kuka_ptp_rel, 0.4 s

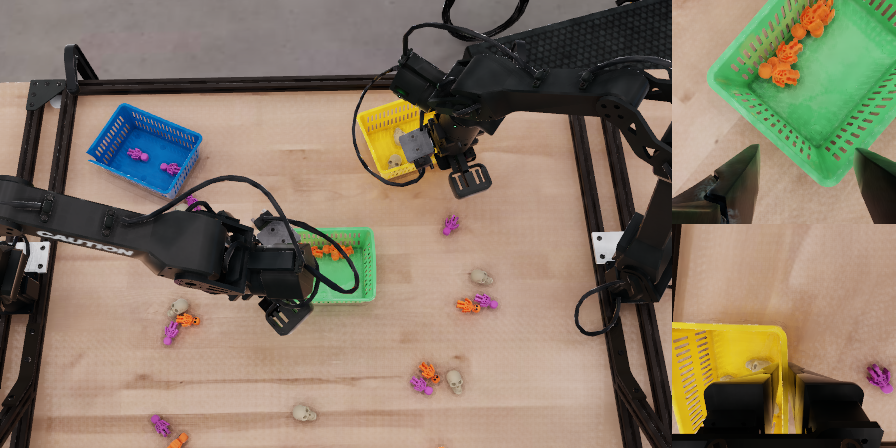R joints -36 105 65 -45 5 -54, 211 -194 50, 14 3 -99, -94 -32 -14, 5. L joints -6 106 78 -48 -17 -45, 3 66 103, 26 -25 -93, -75 -66 -3, 42. Camera -271 -28 1006, 36 0 -93, -2 -100 -1

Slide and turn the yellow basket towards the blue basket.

R: PTP_REL {A1 4.13, A2 1.85, A3 2.29, A4 -1.52, A5 0.87, A6 9.36}
R: GRIP(0.0)
L: PTP_REL {A1 -1.22, A2 -4.01, A3 -4.08, A4 1.65, A5 -4.96, A6 -15.48}
L: GRIP(42.0)
